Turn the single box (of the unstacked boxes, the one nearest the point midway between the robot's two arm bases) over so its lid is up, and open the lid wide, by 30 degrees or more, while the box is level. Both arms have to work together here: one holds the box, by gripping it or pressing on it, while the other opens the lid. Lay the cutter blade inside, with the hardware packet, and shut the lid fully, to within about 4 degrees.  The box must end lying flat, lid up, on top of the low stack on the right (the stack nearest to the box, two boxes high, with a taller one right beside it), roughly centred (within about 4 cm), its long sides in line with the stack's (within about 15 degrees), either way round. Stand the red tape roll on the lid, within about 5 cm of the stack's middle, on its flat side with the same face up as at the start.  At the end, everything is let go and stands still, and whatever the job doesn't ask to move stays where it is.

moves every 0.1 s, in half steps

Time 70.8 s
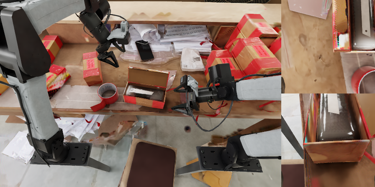C556 R533627323414548517523506597097 L477600359548587489479499402097

R469508526524494557500
R460510532523496551500
R462496533524496539500
R456482534524496529500
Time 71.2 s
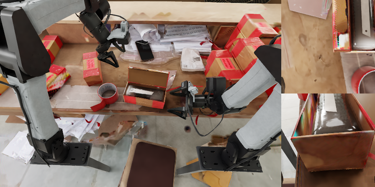C556 R529633325406530519522508597097 L477600359548587489479499402097

R453476529521496519500
R457474524518498512500
R472482520511502507500
R479496521505504503500
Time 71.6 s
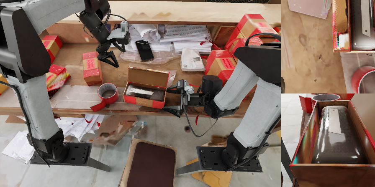C556 R523630326404522517518502598097 L477600359548587489479499402097

R483504521500506502500
R480512519
R480512519
R480512519
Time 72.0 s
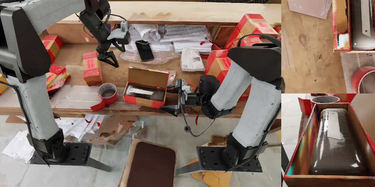C556 R520630327404521517518501598097 L477600359548587489479499402097

R480510519
R486512518498506498500
R492510515498506498500
R496512515498506498500
